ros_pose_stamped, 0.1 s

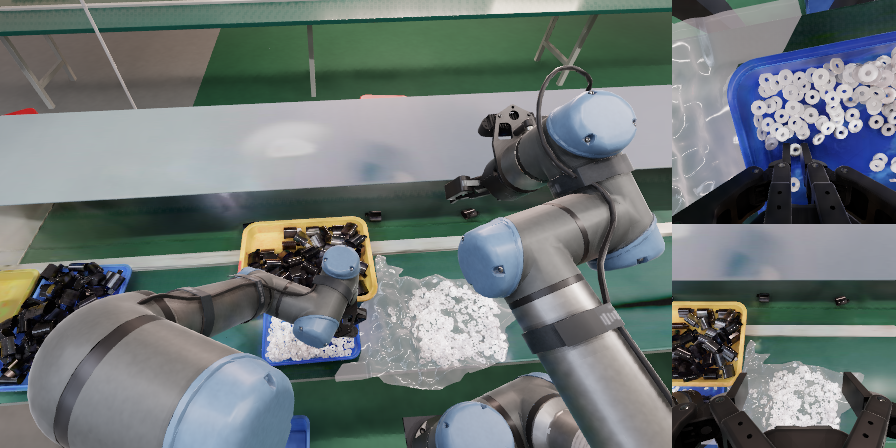R 372 -304 413, 49 2 -87, 3 -100 -1, 88. L 304 -42 13, 0 0 -100, 14 99 0, 12. Camera -89 -11 908, 64 -3 -77, -6 -100 -1
right_pose: {position: {x: 0.3724, y: -0.3042, z: 0.4126}, orientation: {x: -0.967, y: -0.014, z: -0.253, w: 0.009}}
right_gripper: {position: 0.0875}
left_pose: {position: {x: 0.3038, y: -0.0417, z: 0.0130}, orientation: {x: -0.071, y: -0.997, z: -0.001, w: 0.000}}
left_gripper: {position: 0.0116}

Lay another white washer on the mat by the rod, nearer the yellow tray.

right_gripper: {position: 0.0876}
left_pose: {position: {x: 0.3042, y: -0.0421, z: 0.0133}, orientation: {x: -0.071, y: -0.997, z: -0.004, w: 0.001}}
